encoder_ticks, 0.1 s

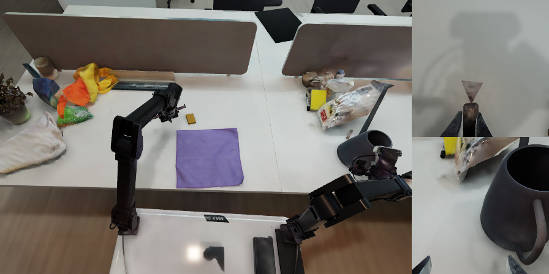R joints -72 79 56 -29 -50 -42, 236 -570 181, 82 -13 -55, -17 -98 -3, 58. L joints -18 124 102 -49 -18 -42, 488 221 68, 36 20 -91, 48 -87 0, 11. Camera -151 32 926, 53 0 -85, 4 -100 2
1229,2949,2682,1713,1483,1570,58,1845,3457,3212,1496,1845,1576,11

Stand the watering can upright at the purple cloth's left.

1213,3014,2770,1651,1486,1535,51,1803,3501,3276,1468,1842,1580,0
